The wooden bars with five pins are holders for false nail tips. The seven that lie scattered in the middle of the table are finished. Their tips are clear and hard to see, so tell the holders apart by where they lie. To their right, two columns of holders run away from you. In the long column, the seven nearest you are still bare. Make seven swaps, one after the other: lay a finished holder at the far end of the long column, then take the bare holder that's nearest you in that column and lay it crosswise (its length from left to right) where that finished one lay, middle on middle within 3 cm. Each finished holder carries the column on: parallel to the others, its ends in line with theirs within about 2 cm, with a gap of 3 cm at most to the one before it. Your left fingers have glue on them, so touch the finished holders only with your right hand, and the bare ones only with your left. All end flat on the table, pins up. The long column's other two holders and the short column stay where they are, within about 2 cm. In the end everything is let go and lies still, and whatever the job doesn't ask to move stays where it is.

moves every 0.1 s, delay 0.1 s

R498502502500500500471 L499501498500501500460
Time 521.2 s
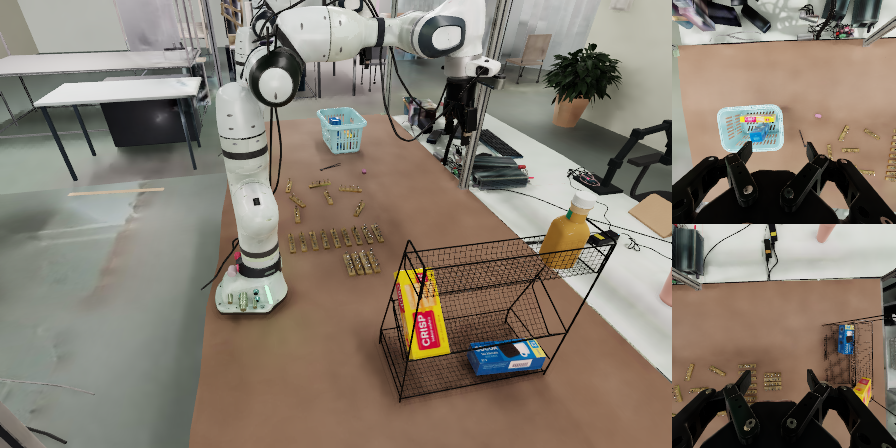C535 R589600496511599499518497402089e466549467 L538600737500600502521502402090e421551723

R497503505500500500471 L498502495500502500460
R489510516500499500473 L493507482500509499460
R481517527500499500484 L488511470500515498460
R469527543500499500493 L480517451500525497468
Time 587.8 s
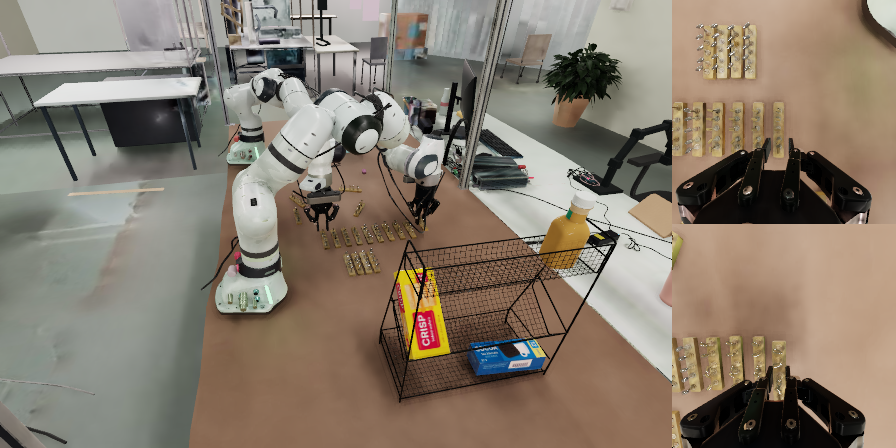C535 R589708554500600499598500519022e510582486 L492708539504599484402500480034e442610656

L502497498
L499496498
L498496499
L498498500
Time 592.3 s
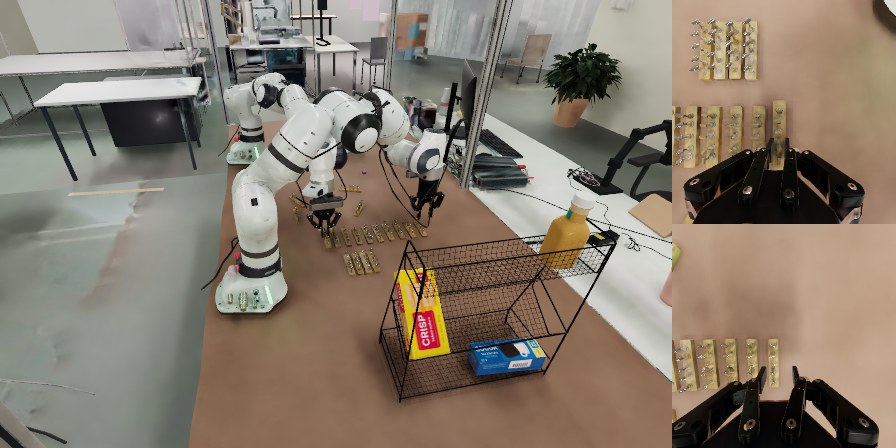C535 R592703557504600500598496520045e509581488 L494712537505598481402502480022e443614655

R454495528499485504500 L480465535503500503490
R444496539499479504500 L472475553503500504490
R436496548498474503500 L463485575503499504490
R433495552497471502500 L457491591503497504490
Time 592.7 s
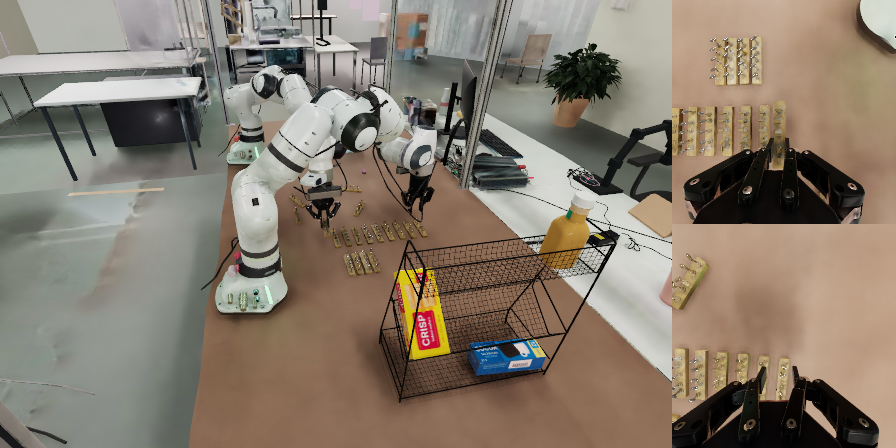C535 R585703566502600502595498531045e508581489 L494703539506598481402503482022e443606658

R433495553497470502500 L450494604503497503490
R434496553497470502500 L445494613504497502490
R436497552497469502500 L441495618504497502490
R439499553497469502500 L440495620504496502490
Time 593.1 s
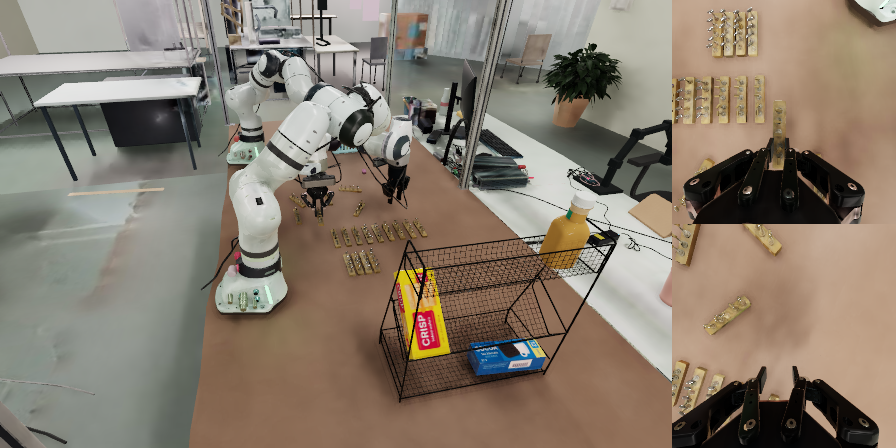C535 R564702588502600502580497560045e504581498 L485702560504598480402501482022e445585673

R442499555497469502500 L442494619504496501490
R444499557497470502500 L444493618503495501490
R445501559497470502500 L445492616503495500490
R445502560498470502500 L446493615503495500490
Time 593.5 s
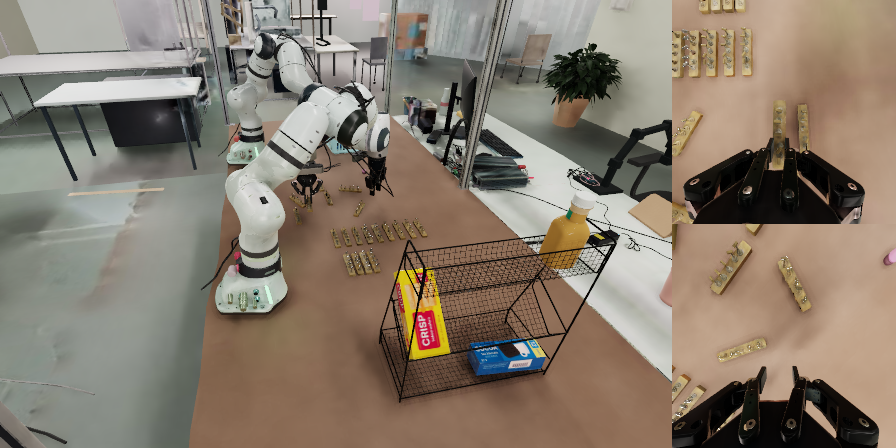C535 R547702604502600502560498580045e500583504 L475703583503598480402500482022e440570685

R447506560498470502500 L447493615503496499490
R449510559498471503500 L449494615504497499490
R459513550497475503500 L452496616504497498490
R467515542497479502500 L456498618505497496490
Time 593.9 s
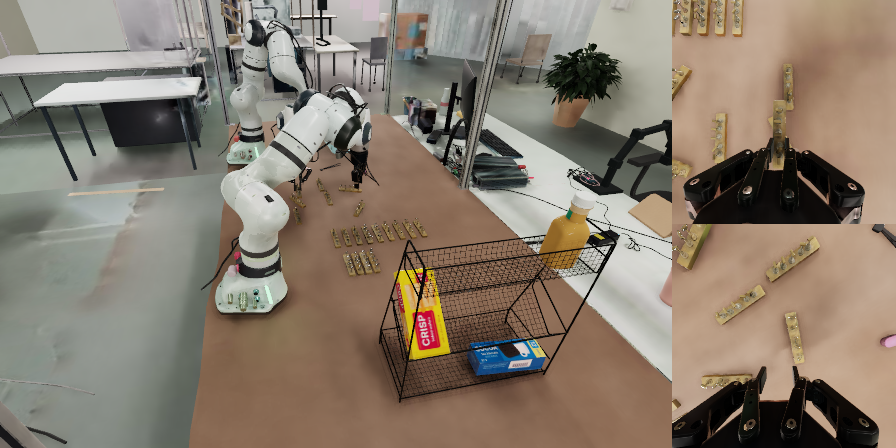C535 R527704625502600502530498595045e496592516 L459700609500598478402495479022e427556698

R480514528498486502500 L463504613506498495490e383472505
R490511517498491502500 L468508611507498493490e388480502
R498505507498495503500 L475515598507498493490e420487499
R502499501498497502500 L482521585507498493490e452493499
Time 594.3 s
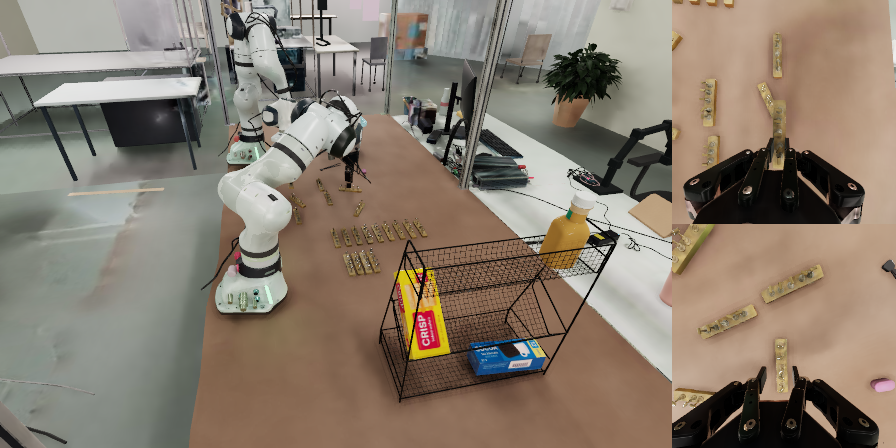C535 R519709635502600501517499599045e493600523 L449700628498597477403493478022e409549702

R502496498498498502500 L489526565506499493490
R499495497498498502500 L496530546505499495490
R498495496498498502500 L498534532504498498490
R497495496498499502500 L494538525503497501490
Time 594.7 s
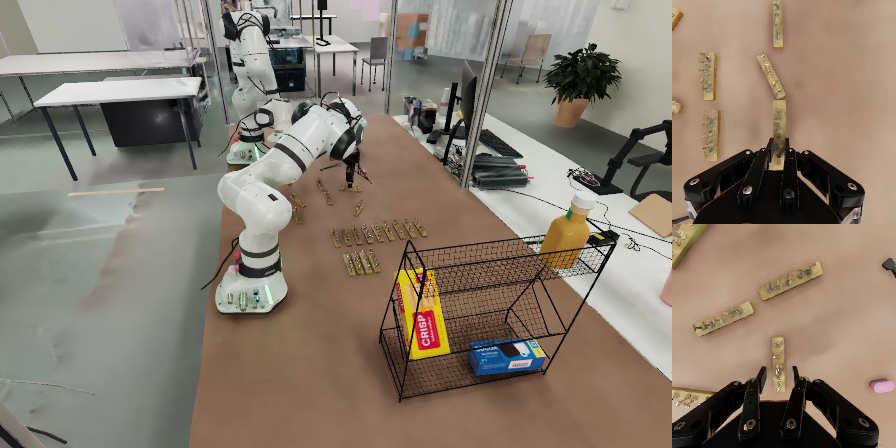C535 R521709636502600501516499599045e493602524 L447705641505598480402501479022e405549701

R497496497 L490535521503496502490
R498497498 L488530519503496502490
R499499499 L488519516502497502490
L491510514502497501490
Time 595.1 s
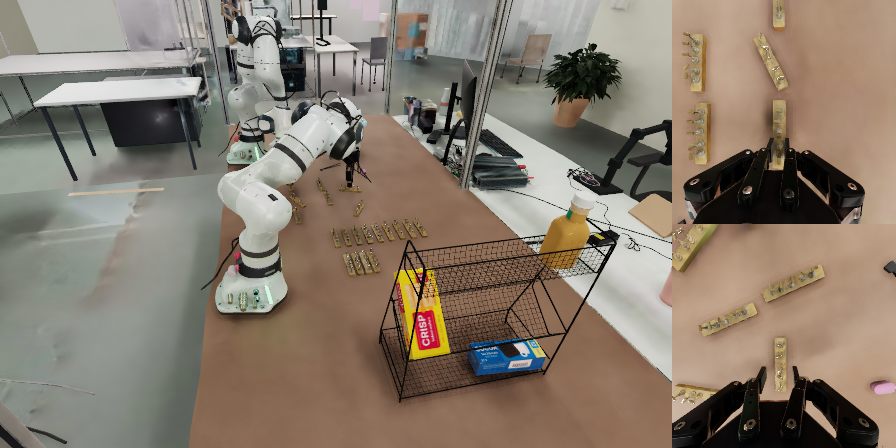C535 R520708635501600500515500599045e493602524 L447714643505598481402501479022e417552697

L494505514502497501490
L495502515502496500490
L494502515502497500490
L493502516502497501490
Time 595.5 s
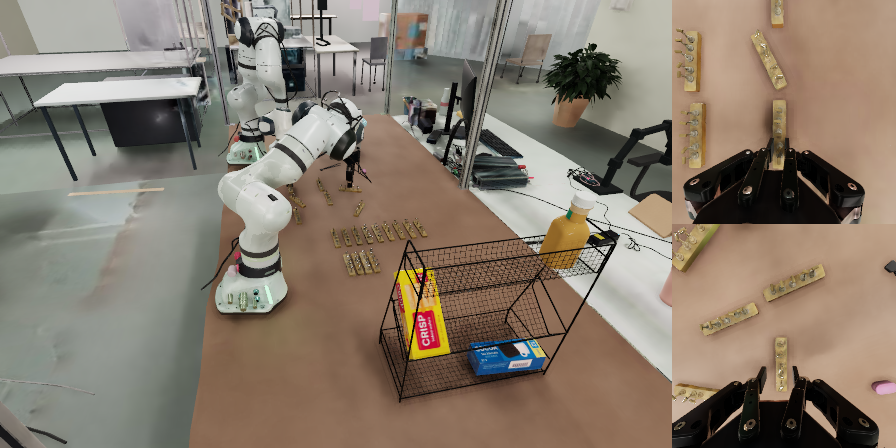C535 R520709635500600499515500599045e494602524 L447715643504598481402500479022e419554696

L493502515502497500490
L495501513
L498499509
L499498504
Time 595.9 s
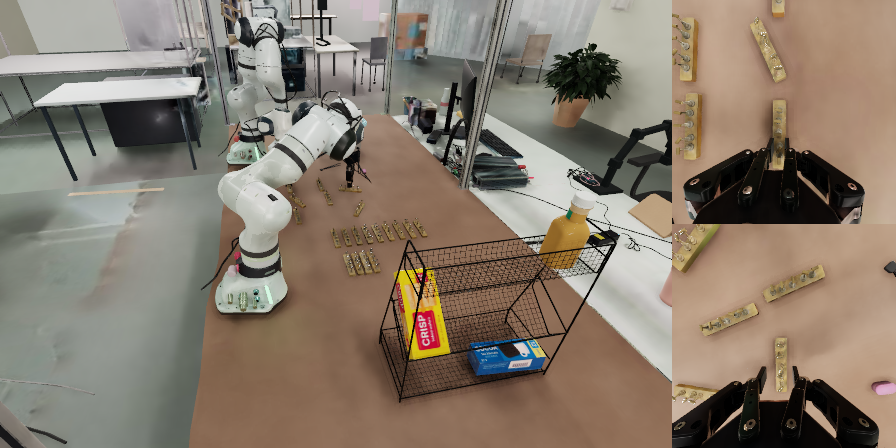C535 R520708635500600500515500599045e494602524 L445717646504598483403500476022e419554696

L500497501
L501496500
L501497500
L501498500
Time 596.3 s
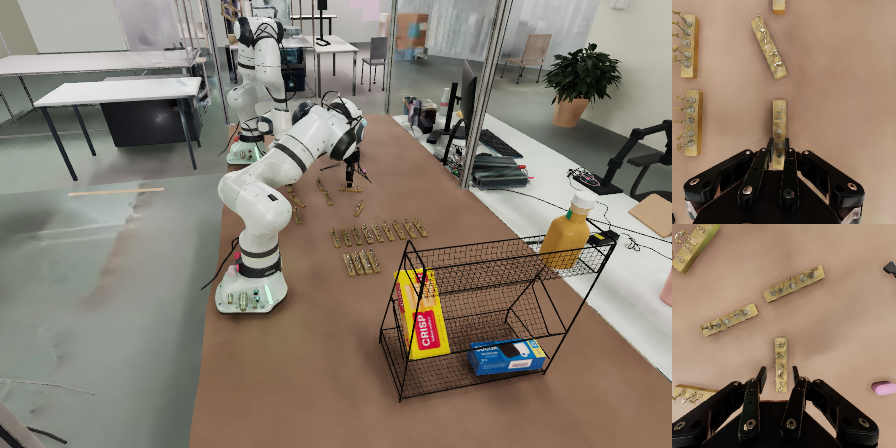C535 R520708635500600500515500599045e494602524 L445716647505598483403500476022e419553696

hold
hold
hold
hold
R501507501 L499500500500500501514
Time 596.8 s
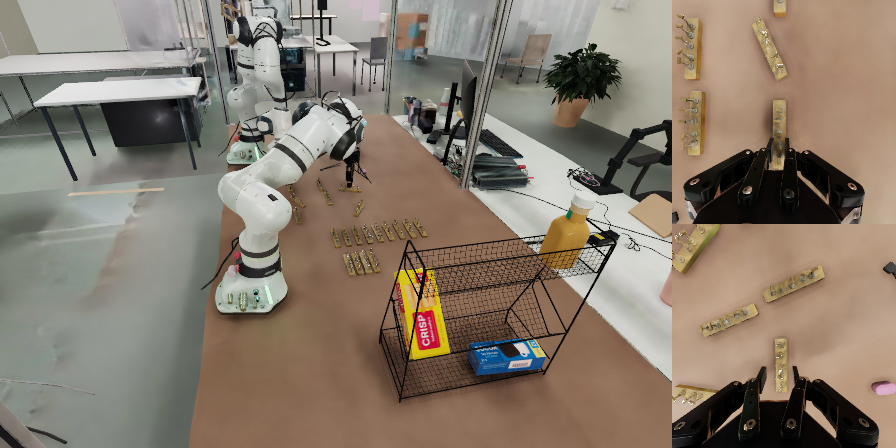C535 R520708635500600500515500599045e494602524 L446716647505598483403501476022e418553696

R501515502 L499500500500500501512
R501522502 L499494500500500501512
R502526503 L499488500500500501505
R504522504 L500477501
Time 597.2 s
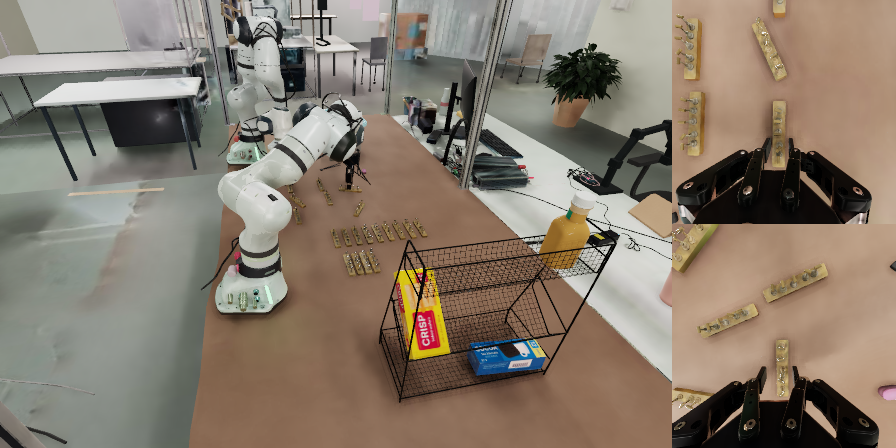C535 R519712634498600499515502599045e494604524 L445715646505598483403500476034e417552697

R504517506 L501467502
R505510506 L502461505e416483512
R504505507502500497500 L503458506e400487508
R504502506501500497500 L502463501501503498500
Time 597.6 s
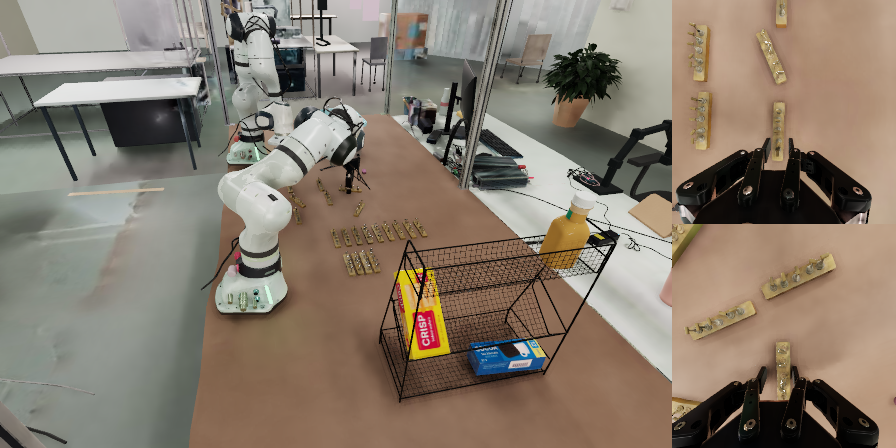C535 R519716634497600498516502599045e494607525 L445709647502599483404498474034e407549701

R504502506501500497500 L503470496500503497500
R504502505501500497500 L502481496499503498500
R504503504 L501491496498503499500
R503503504 L499497497
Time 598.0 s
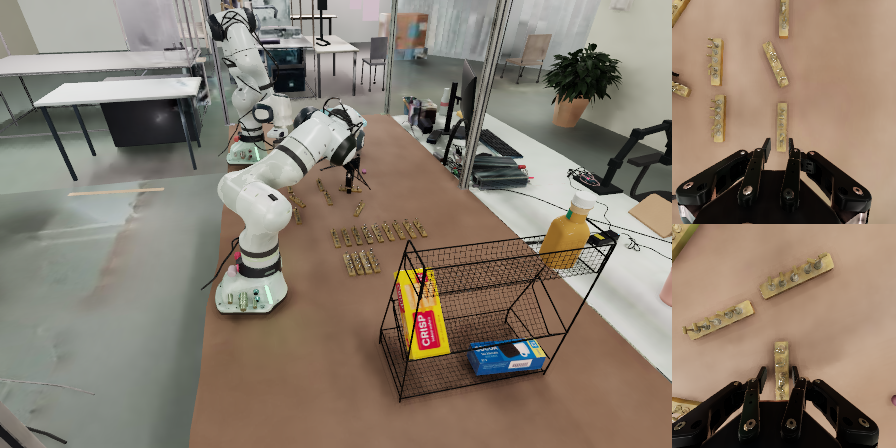C535 R520716634498600499516502599045e494607525 L446701647505599484403501475034e388547702

R503502503 L498500497
R502501502501500499460 L497501497
R502500501500500499460 L497500497
R502499500500500500460 L497500497
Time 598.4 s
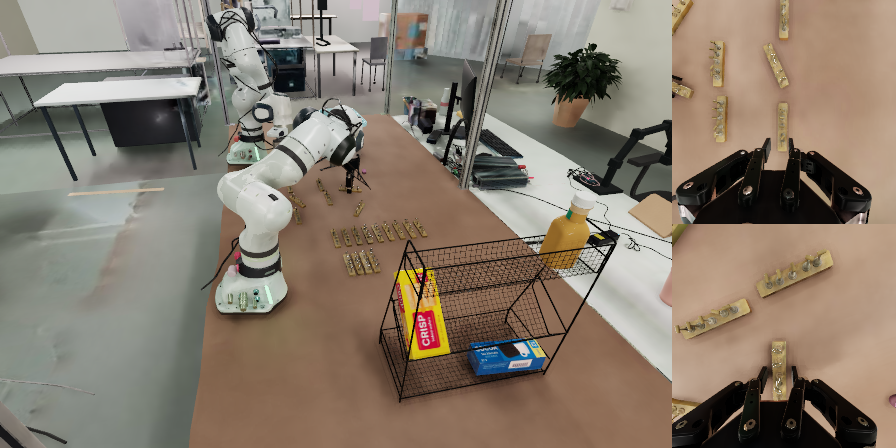C535 R520717635499600499515501599042e494608526 L446700647505599484403501475034e386547703

R501500499500501500467 L498500497
R500495498500501500477 L500500496
R499490498500500500478 L501500495
R499478498500500500478 L507500485
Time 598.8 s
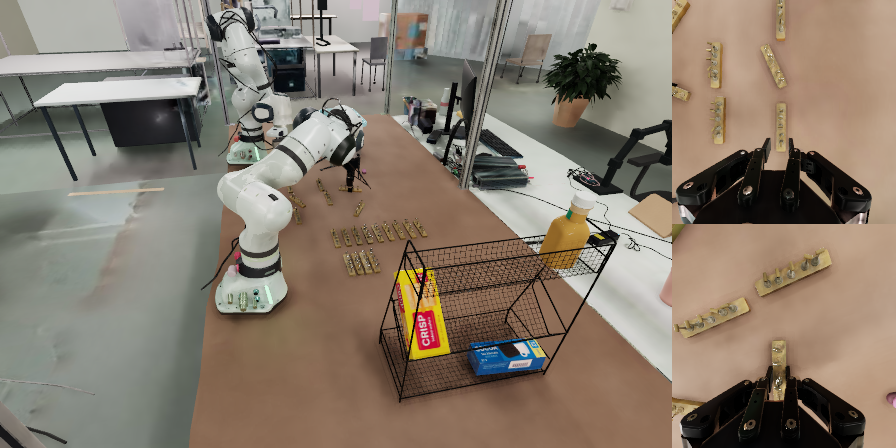C535 R520717636500600500515500599022e493607526 L445700647504598483403500477034e387547703

R499466498 L512500475
R502458494499502500490 L523501457
R504454488499503501490 L532502441498498501500
R513462472497509502490 L540503425496497501500
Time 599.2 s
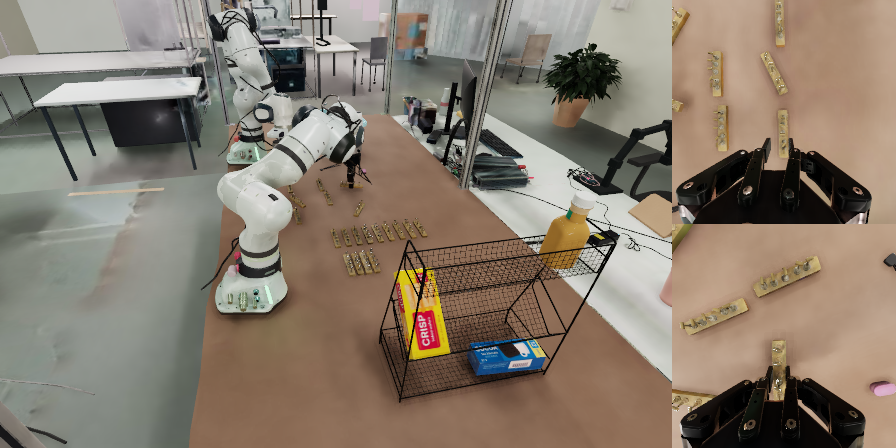C535 R522710638502600502515498599022e493605525 L448699642505599485402502480034e391548702

R522472458497514503490 L545503409493497502500e624523505
R534483441497520503490 L549504397492497502500e623532496
R542490429497524503490 L553507390492497503500e617541484
R547493423498527503490 L555512389494496503500e608549472
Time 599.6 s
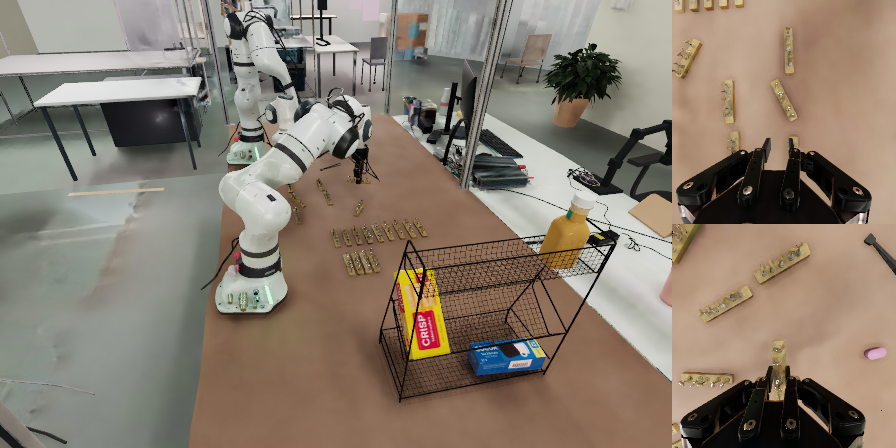C535 R532704631502600501528498596022e496599520 L458696625508598483402504481034e410550702

R549494421498529503490 L553518395496496505500
R548494421499530502490 L549521404497497505500
R546493423499530502490 L547520409498498504500
R545492425499530501490 L548517412498498502500
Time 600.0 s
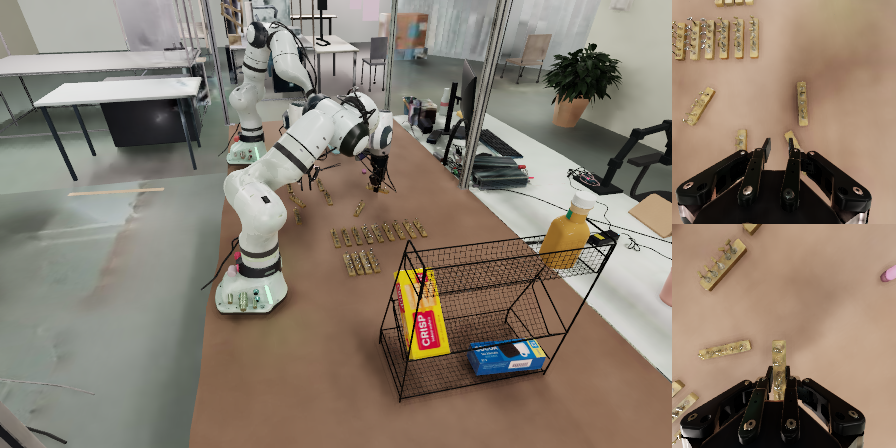C535 R553704611501600500553499585022e503593510 L473696596506597479402501481034e433561695

R544492426499530501490 L549515412
R544492427500530501490 L550516412
R544493428500530502490 L552518412498498500500
R545495429500530502490 L553524414
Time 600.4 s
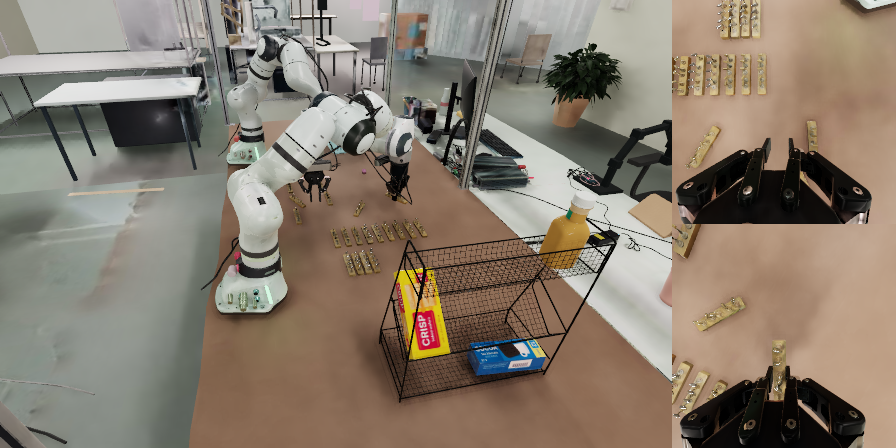C535 R572703591501600500575499566022e507589501 L484696572504597477402499481034e443575683

R545496430500530502490 L554529416
R544500433501529502490 L551534427499499499500
R543504437501529502490 L547537437
R536507448501525502490 L539535456499498498500
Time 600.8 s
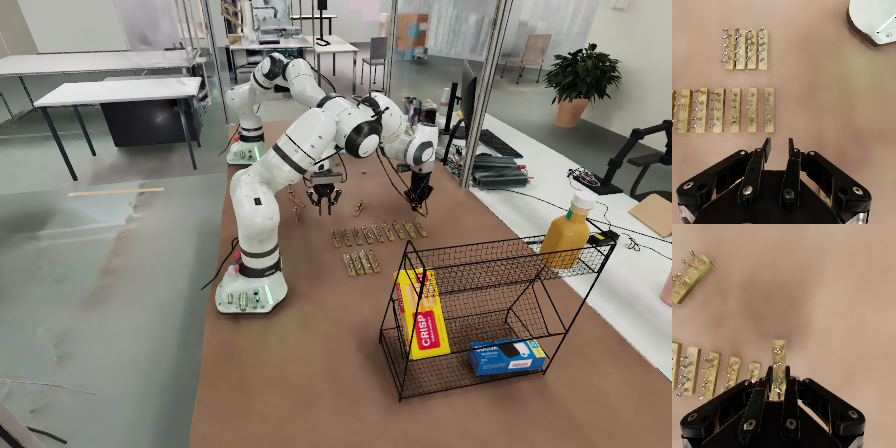C535 R590704570501600499591500542022e511588494 L494698550503597475402498481034e448593670

R530510459501521502490 L532531472499498497500
R518510477502515502490 L526525485500498497500
R509511489502511502490 L522518494501498497500
R501508498502507502490 L519514498501498497500
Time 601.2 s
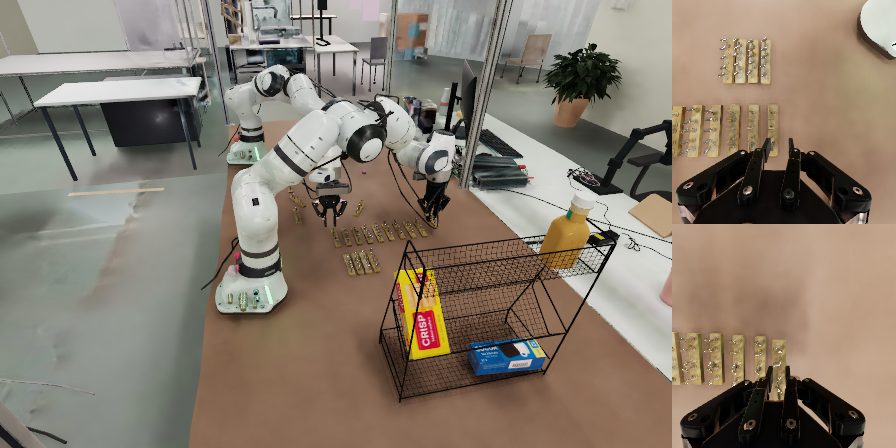C535 R600707556501600498597499525022e513589490 L499704541502596474402497481034e448606663

R497504501502505502490 L517512500501499497500
R496501502502504502490 L515512501501499497500
R496499502502504502490 L514513502501499497500
R496499502502503502490 L512512502501499497500
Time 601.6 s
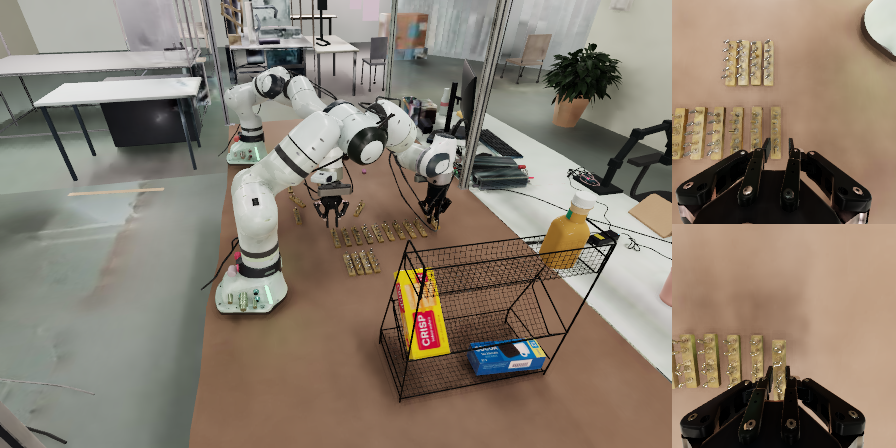C535 R601708556501600499598499522022e514590490 L501704541503596474402498481034e448609662

R496500501502503502490 L508509501
R496500501 L504504499
R497500500 L501500498
R498500499 L500498499
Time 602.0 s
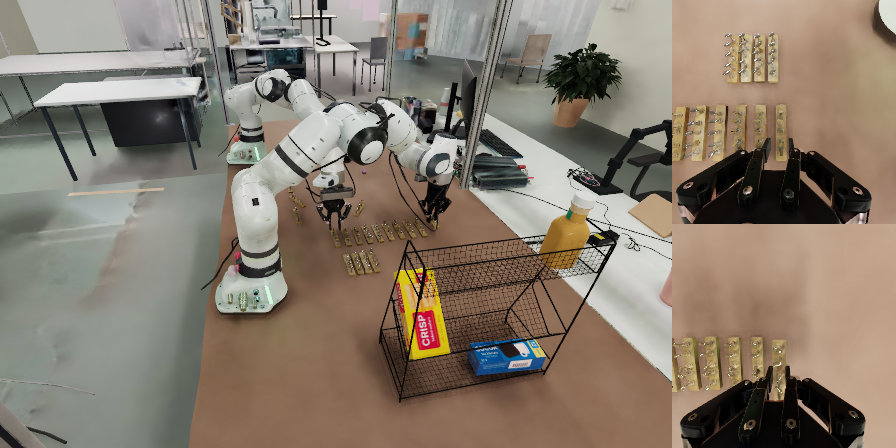C535 R601708557500600500598500520022e514590490 L503708541505597475402500481034e448612661

R498500499 L500497500
R498500499 L500498501
R498500499
R498500499 L499499502
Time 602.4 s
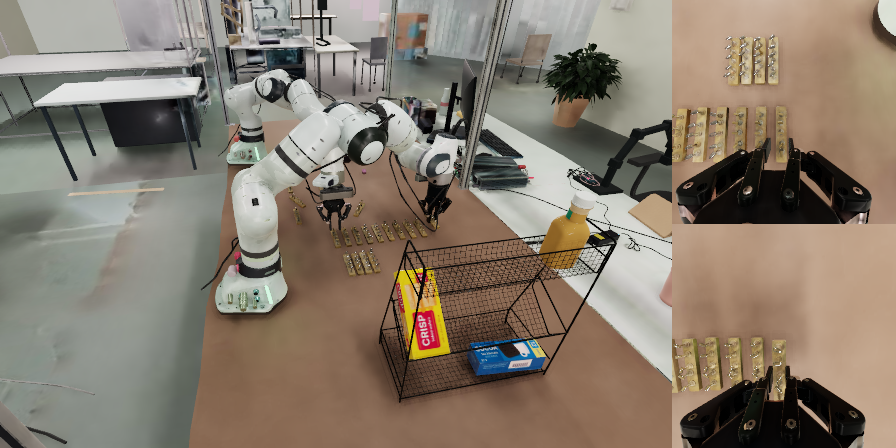C535 R601708557500600500598500519022e514590489 L504707540505597474402500481034e448612661

R498501499 L499499502
R498501499
R498500499 L499499502
R498500499 L499499502
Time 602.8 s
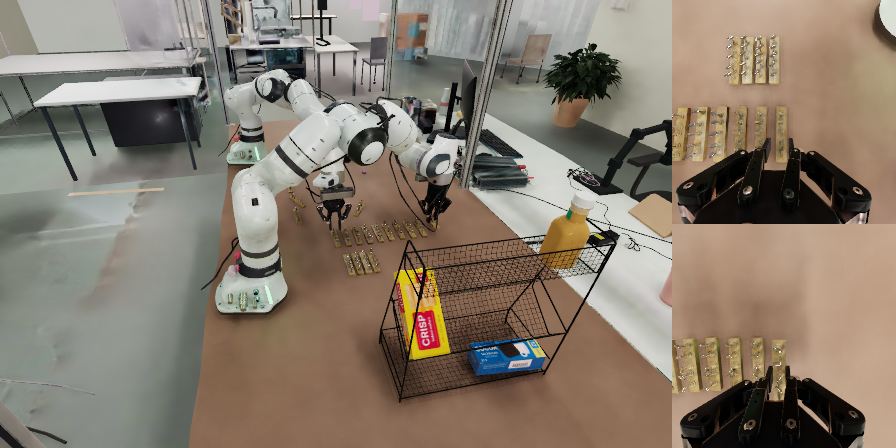C535 R600708557499600501598501519022e514591489 L504707541505597475402500480034e448612661

R499499499 L499499502
R499499498 L499499502
hold
hold
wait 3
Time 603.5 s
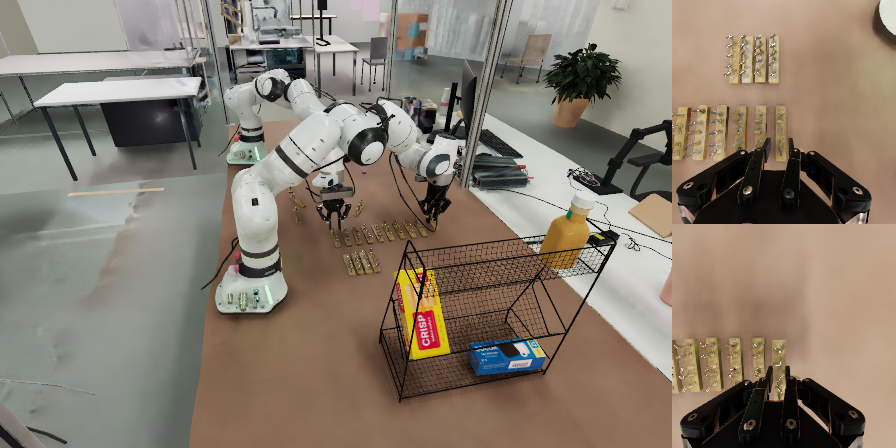C535 R600708557499600501598501519022e514591489 L503707541505597475402500480034e448611661

hold
hold
hold
hold
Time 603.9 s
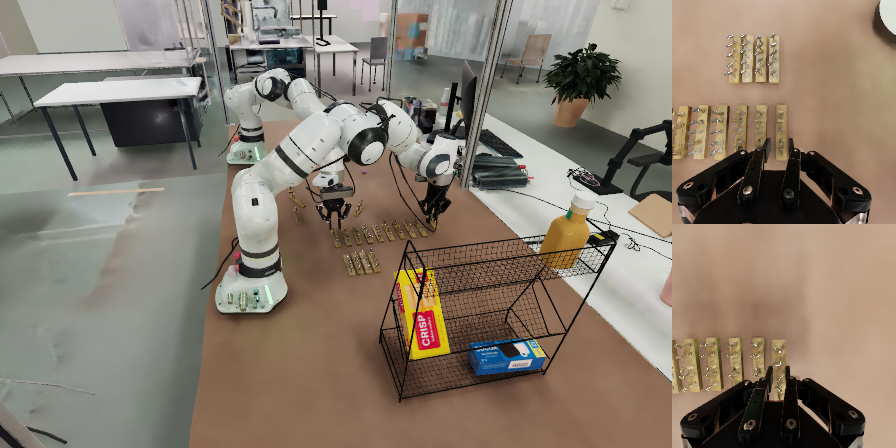C535 R600708557499600501598501519022e514590489 L503707541505597475402500480034e448611661

hold
hold
hold
hold
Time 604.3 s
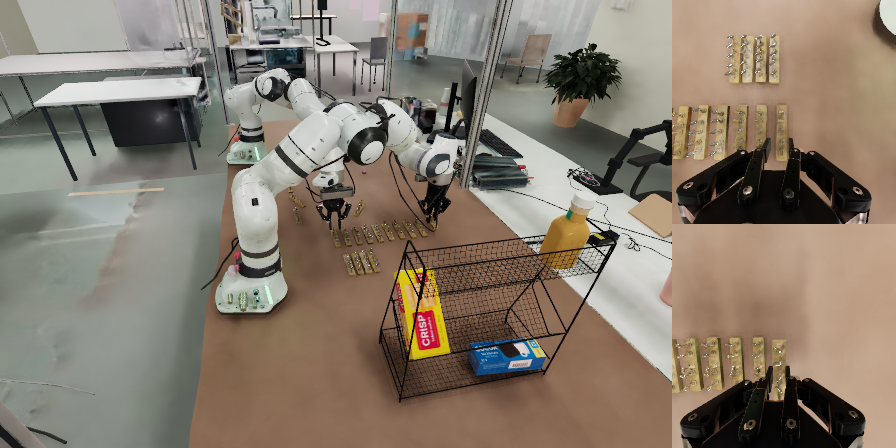C535 R600708556499600501598501519022e514590489 L503707541506597475402500480034e448611661

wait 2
R501508500
R502516501
R503522501
R504527502
R506525503 L499509499
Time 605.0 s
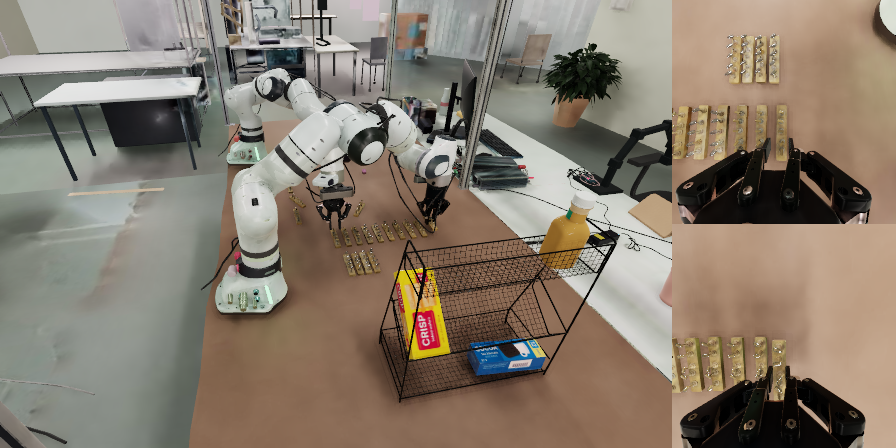C535 R599710556498600500598502519022e515591489 L503707541506597475402500480034e448611661

R508522504 L499517499
R509516505 L499523499
R509511505 L501528498
R510508506 L503526498
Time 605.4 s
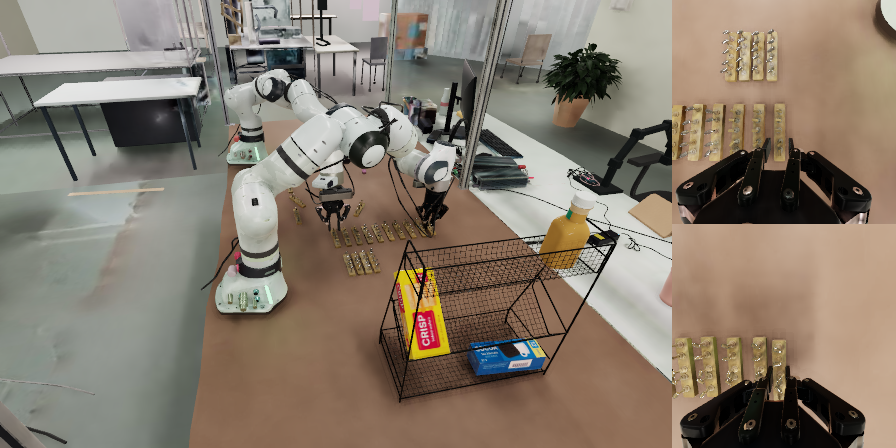C535 R598715555497600500598503519022e516593489 L502710541505597475402500480034e448612661

R510507506 L504521497
R510507505 L505514496
R510507505 L505508496
R509506505 L506505495
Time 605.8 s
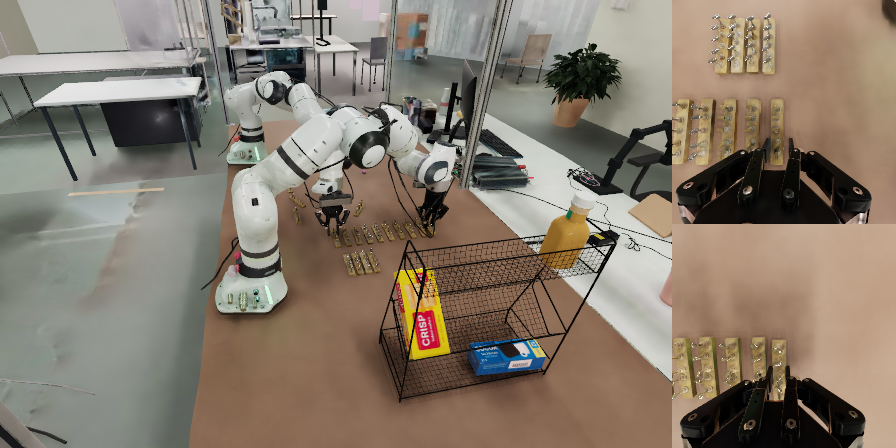C535 R598715555498600500598502519022e516593490 L502715542504597475402499480034e449614661

R507505505 L506504495
R505502504499500499514 L506504496
R503500503499500499513 L506504496
R501493502499501499513 L505504496
